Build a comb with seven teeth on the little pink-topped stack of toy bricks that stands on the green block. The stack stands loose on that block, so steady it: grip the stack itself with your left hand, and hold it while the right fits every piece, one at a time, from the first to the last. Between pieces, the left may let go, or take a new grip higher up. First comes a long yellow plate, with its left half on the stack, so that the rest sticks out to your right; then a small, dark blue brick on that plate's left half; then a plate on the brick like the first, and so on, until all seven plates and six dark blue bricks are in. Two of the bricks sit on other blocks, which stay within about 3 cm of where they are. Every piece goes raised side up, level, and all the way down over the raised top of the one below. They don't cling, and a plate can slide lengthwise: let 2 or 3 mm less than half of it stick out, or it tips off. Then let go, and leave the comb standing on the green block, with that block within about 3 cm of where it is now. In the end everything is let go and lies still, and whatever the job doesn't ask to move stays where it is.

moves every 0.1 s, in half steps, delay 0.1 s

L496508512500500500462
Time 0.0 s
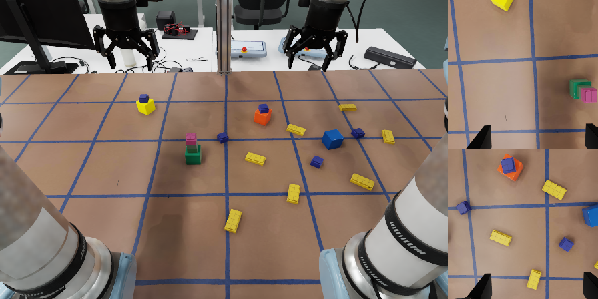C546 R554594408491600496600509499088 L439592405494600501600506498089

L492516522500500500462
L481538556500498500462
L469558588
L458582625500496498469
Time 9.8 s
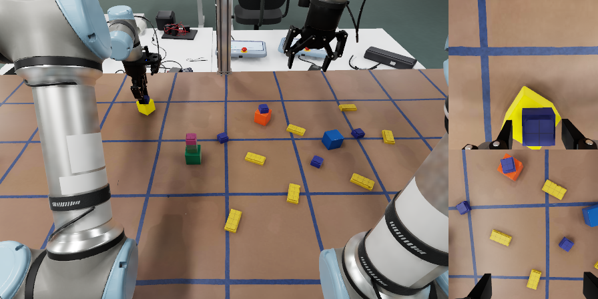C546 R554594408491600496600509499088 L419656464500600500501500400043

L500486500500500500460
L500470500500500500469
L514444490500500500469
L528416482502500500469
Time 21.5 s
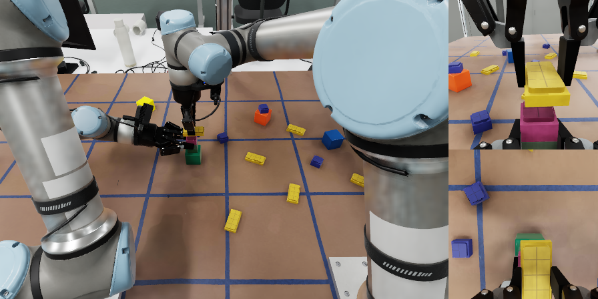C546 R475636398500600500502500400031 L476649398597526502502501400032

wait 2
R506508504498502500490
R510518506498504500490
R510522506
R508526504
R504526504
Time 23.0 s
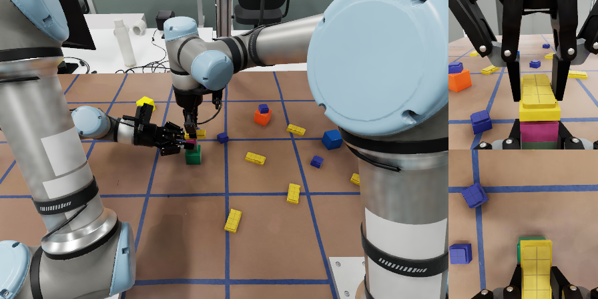C546 R476640399500600500501500400031 L476649398597526502502501400032

R500508500
R502506500
R502506500
R502506500
R500504498
hold
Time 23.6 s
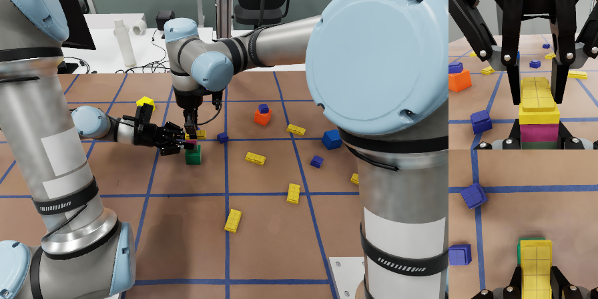C546 R476641399500600499500499400031 L476649398597526502502501400032

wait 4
R500500500
R500502500
R500502500502500500519
R500502500502500500519
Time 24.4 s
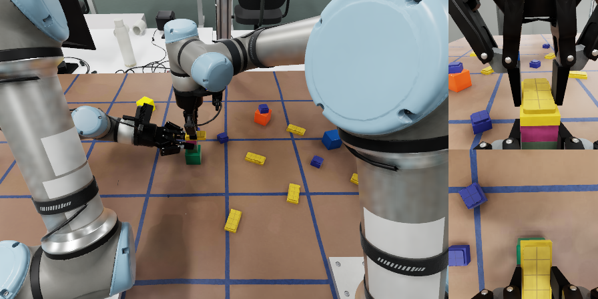C546 R476641399500600499500499400031 L476649398597526502502501400032

R500498500500500500519
R500496500500500500519
R500480500500500500512
R500466502
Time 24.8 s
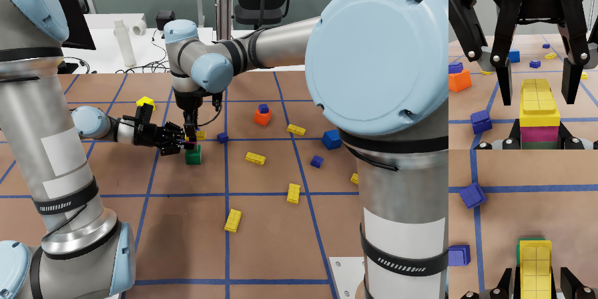C546 R476641398500600499500499400050 L476649398597526502502501400032

R496448522
R495434544
R489450586
R486470622
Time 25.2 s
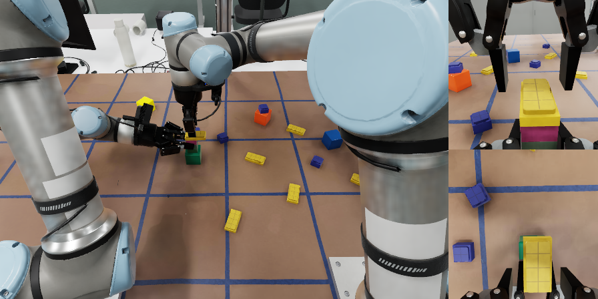C546 R475635401500600500500500400050 L476649398597526502502501400032

R482522650500498500500
R480564668
R482606646
R486636620
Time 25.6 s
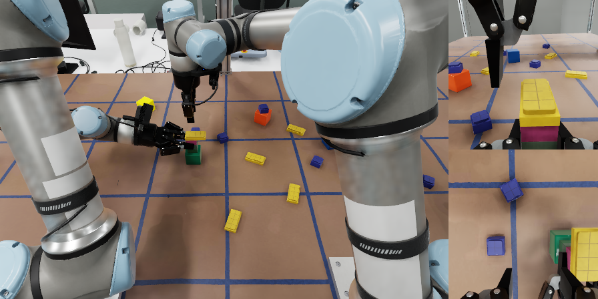C546 R473639419500600500501500400050 L476649398597526502502501400032

R491628582
R495612552
R498576530
R500546516
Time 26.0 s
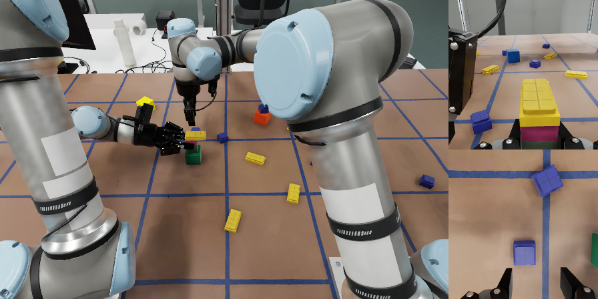C546 R472654428500600500501500400050 L476649398597526502502501400032

R500524508
R502512504
R502506502
R502504502
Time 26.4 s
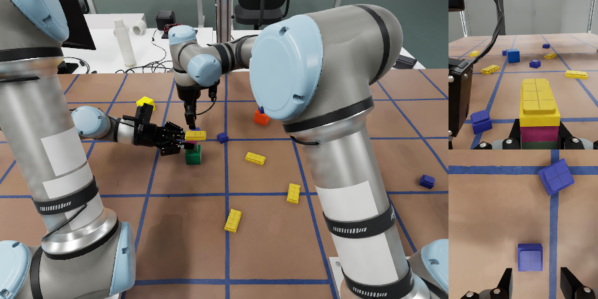C546 R471656429500600500501500400050 L476649398597526502502501400032

hold
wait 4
R500512502500498500500
R502526506
R502546506
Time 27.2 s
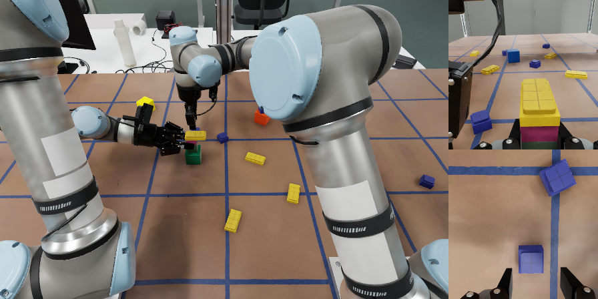C546 R472657429500600500502500400050 L476649398597526502502501400032

R502564506
R502566504
R500560502
R500542500
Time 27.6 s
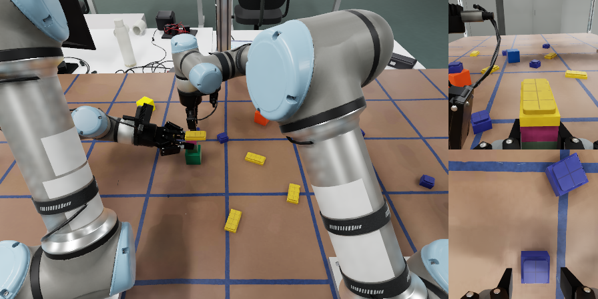C546 R472664430500600500502500400050 L476649398597526502502501400032

R500526500
R500514500500500500460
R500506500500500500460
R500504500500500500460
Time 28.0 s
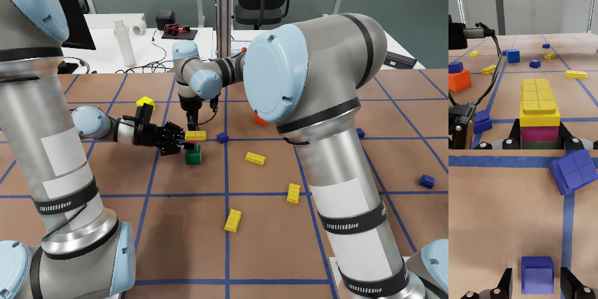C546 R472667430500600500502500400049 L476649398597526502502501400032

hold
R500486500500500500466
R500468498500500500468
R502420494500500500468
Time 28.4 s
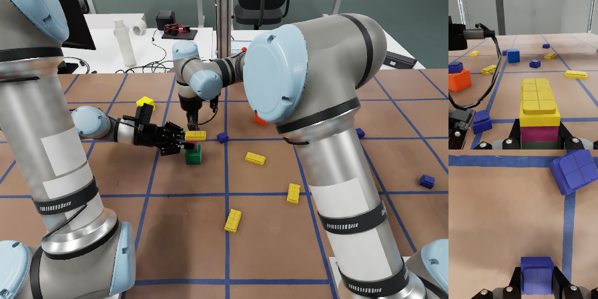C546 R472667430500600500502500400032 L476649398597526502502501400032

R500374492500500500468
R500328470
R499302448502502500490
R501310402
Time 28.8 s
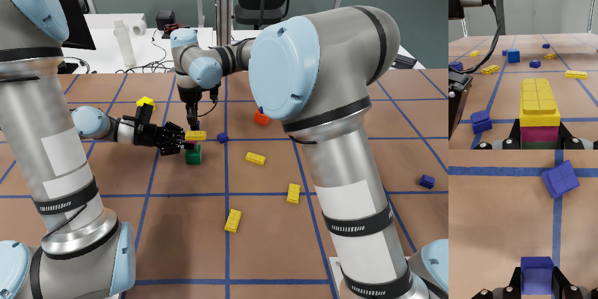C546 R472653428500600499502499400032 L476649398597526502502501400032

R502324366
R506376342
R508422330500502500490
R506468358
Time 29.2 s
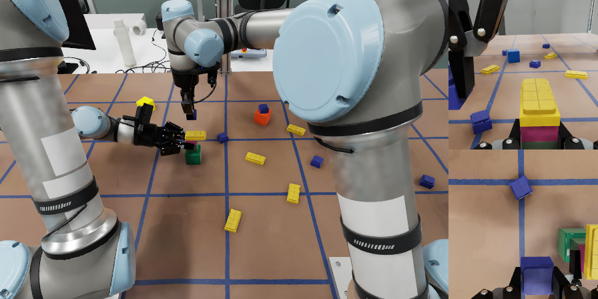C546 R472634413500600500501500400032 L476649398597526502502501400032

R505500388
R503510428
R501508458
R500504478
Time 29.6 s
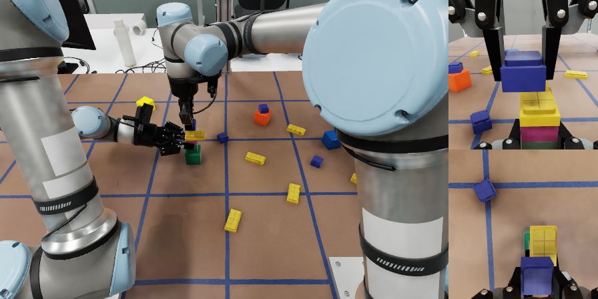C546 R473634400500600499501499400032 L476649398597526502502501400032

R500498488
R498496494
R498496496
R498496498
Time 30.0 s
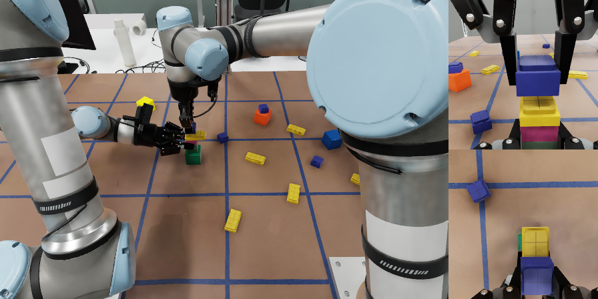C546 R473634399500600499501499400032 L476649398597526502502501400032

R500496500
hold
hold
hold
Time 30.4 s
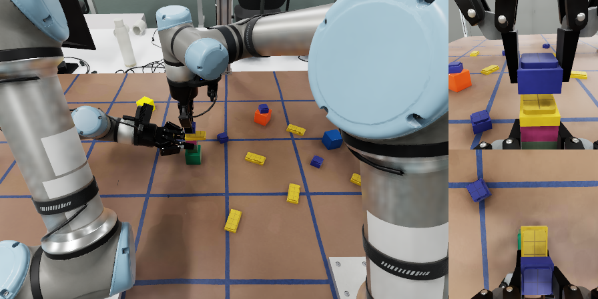C546 R473634399500600500501500400032 L476649398597526502502501400032

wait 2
R498508500
R496514498
R496518498
R496520498
R498520498
R498518498
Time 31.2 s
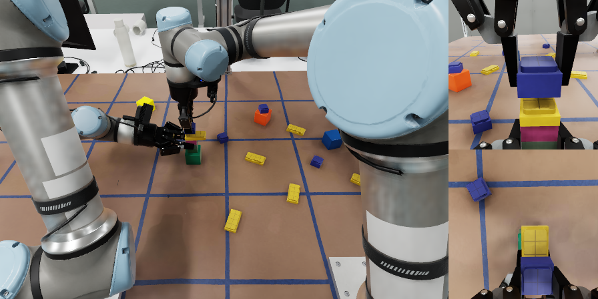C546 R473635399500600500501500400032 L476649398597526502502501400032

R498518498
R498518498
R498518498
R498518500
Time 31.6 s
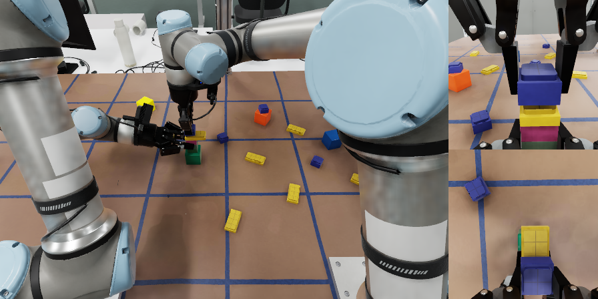C546 R473637399500600500501500400032 L476649398597526502502501400032

R498514500
R498512500
R500510498
R500508498
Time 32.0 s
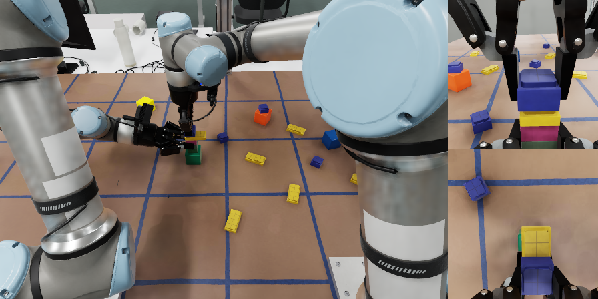C546 R473638399500600500501500400032 L476649398597526502502501400032

R500506498
R500504498
hold
hold
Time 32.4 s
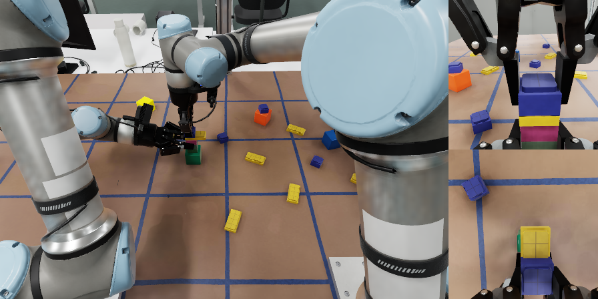C546 R472639399500600500501500400032 L476649398597526502502501400032

hold
R500500500
R500502500
R500502500500500500518
R500502500500500500518
R500498500500500500518
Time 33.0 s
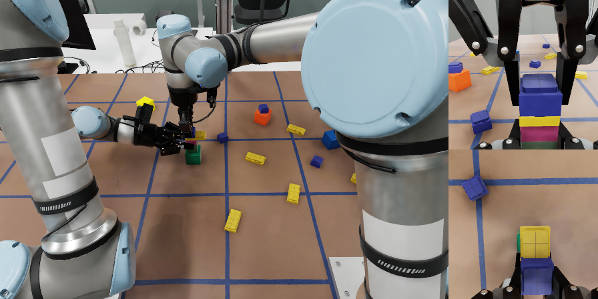C546 R472639399500600500501500400032 L476649398597526502502501400032

R500496500500500500518
R500482500500500500512
R500470500
R508444502
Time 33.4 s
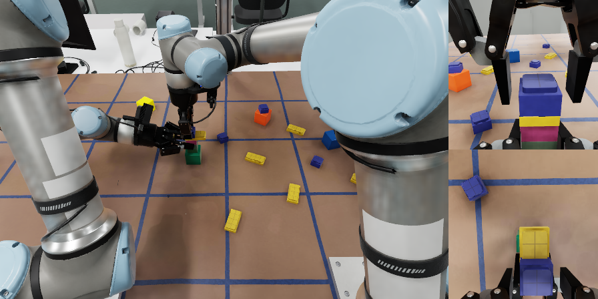C546 R473638398501600499501499400050 L476649398597526502502501400032

R516422502
R556428503502506502500
R594438503502512502500
R636474502502524502500
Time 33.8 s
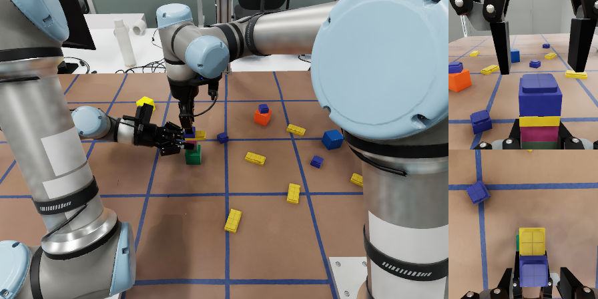C546 R476631398500600500500500400050 L476649398597526502502501400032

R666506500500532500500
R686536500500542500500
R696556499500548500500
R694578500500550500500
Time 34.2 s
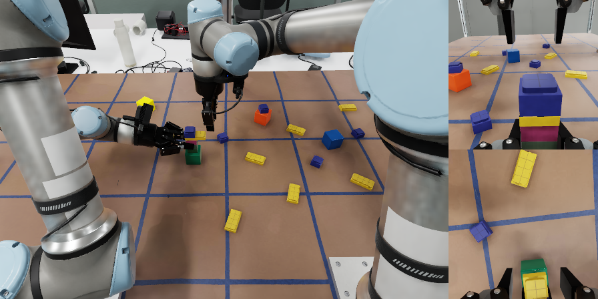C546 R499634399500600499483499401050 L476649398597526502502501400032

R690596498502550500500
R658614498502542500500
R630624498502536500500
R588610499502524500500
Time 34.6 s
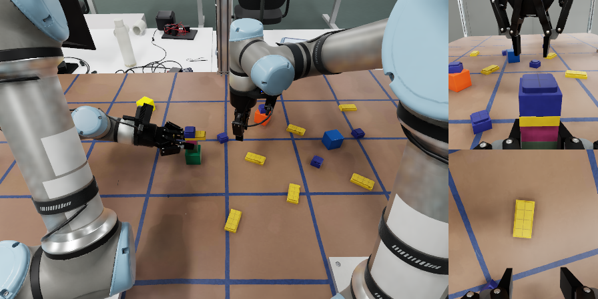C546 R519647398500600500465500406050 L476649398597526502502501400032

R556592499500516500500
R532564500500508500500
R516540500
R508520500
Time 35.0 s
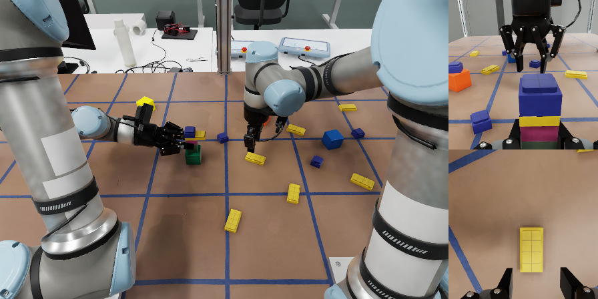C546 R524655398500600500461500408050 L476649398597526502502501400032

R504510502
R502504502
hold
hold
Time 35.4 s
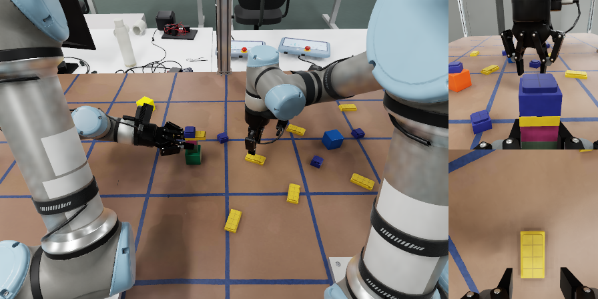C546 R524657398500600500461500408050 L476649398597526502502501400032

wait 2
R500512500
R500526500
R502548500
R502564498500502502500
R502564498
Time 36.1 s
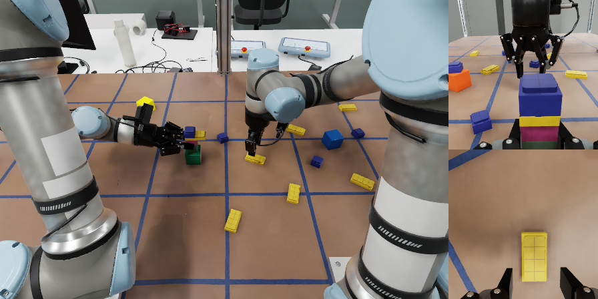C546 R524660398500600500461500408050 L476649398597526502502501400032

R500558498
R500540498
R500526500
R500514500500500500460
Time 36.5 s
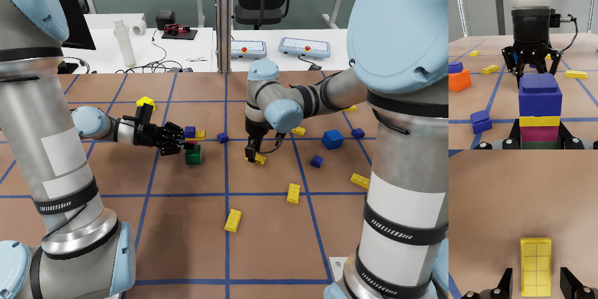C546 R524667398499600500460500408050 L476649398597526502502501400032

R500506500500500500460
R500502500500500500460
hold
R500488500500500500466
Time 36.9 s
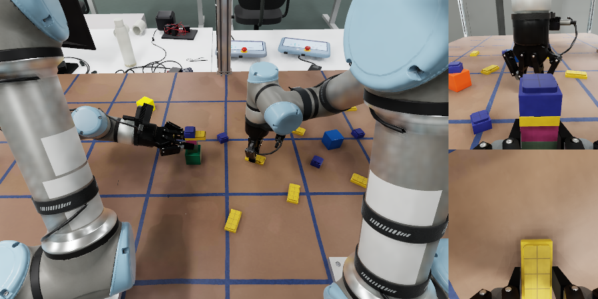C546 R524667398499600500460500408031 L476649398597526502502501400032

R500476498500500500469
R498440498500496500469
R494404500500494500469
R472364502500484500490
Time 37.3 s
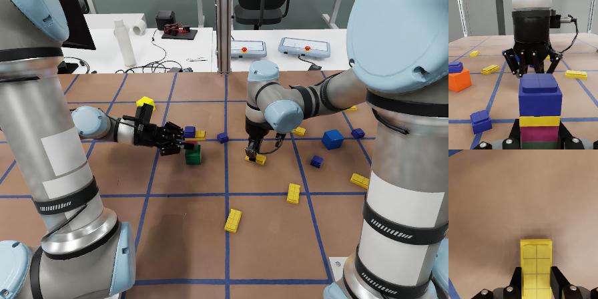C546 R524662398500600500461499408031 L476649398597526502502501400032

R452338503500474500490
R414332501500464500490
R384336501500456500490
R354354500502452500490
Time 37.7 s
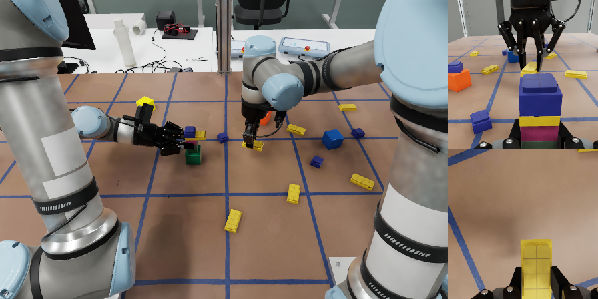C546 R516644399500600499474499404031 L476649398597526502502501400032

R332372500502450500490
R320392498502454500490
R314412498500458498490
R322442498500468498490
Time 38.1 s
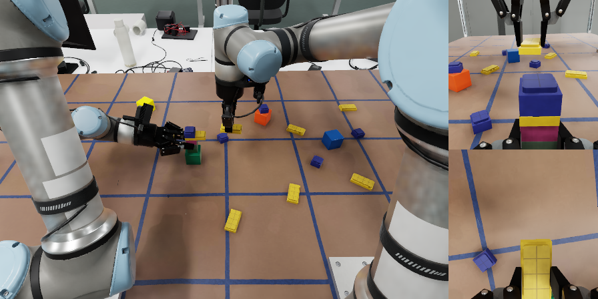C546 R498631399500600500491500400031 L476649398597526502502501400032

R330470498500476500490
R368496498500486500490
R402516497500492500490
R438518499
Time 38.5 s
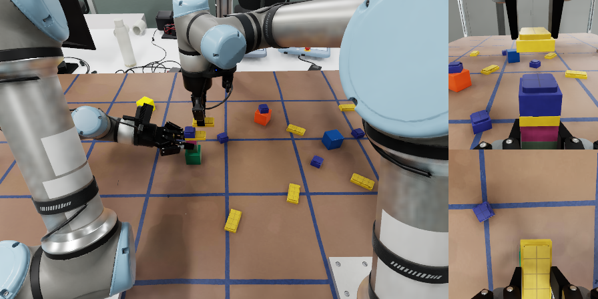C546 R478629399500600500500500400031 L476649398597526502502501400032

R464514498
R482506500
R490502500
R496500500
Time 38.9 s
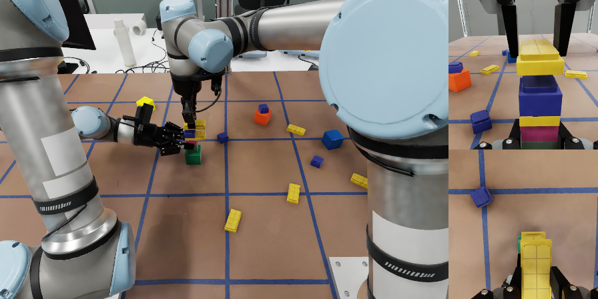C546 R475630399500600499501499400031 L476649398597526502502501400032

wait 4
R500502498
R500508498
R500510498
R500514498
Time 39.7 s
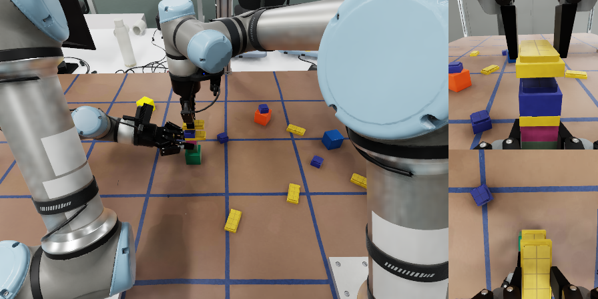C546 R475630399500600500501500400031 L476649398597526502502501400032

R500516498
R500516498
R500514498
R502514498
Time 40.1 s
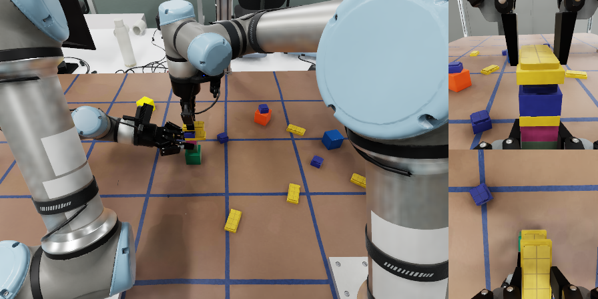C546 R475632399500600500501500400031 L476649398597526502502501400032

R502516498
R500516498
R500514498
R500510500
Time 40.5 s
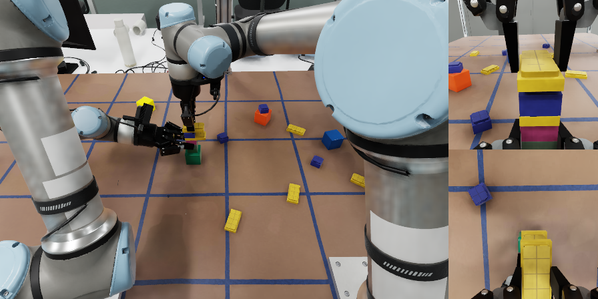C546 R475633399500600500501500400031 L476649398597526502502501400032

R500508498
R502506498
R502504498
R502504498
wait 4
